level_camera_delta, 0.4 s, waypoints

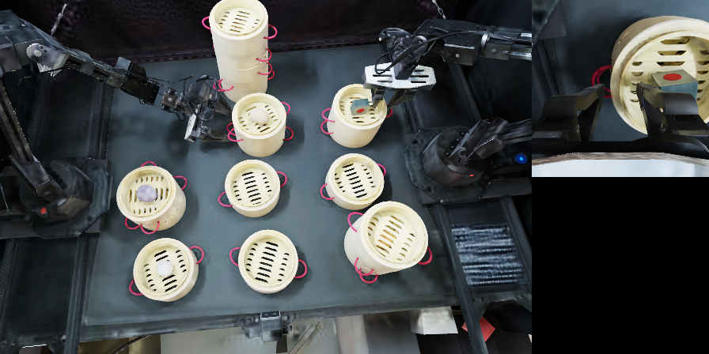R 275 678 460, -4 100 2, -100 -4 0, 33. L -104 753 443, 85 50 -15, 16 2 99, 60. Camera 778, -2 93 37, 100 2 0

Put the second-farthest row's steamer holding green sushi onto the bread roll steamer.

R503504496498501499499 L503499498501502499501
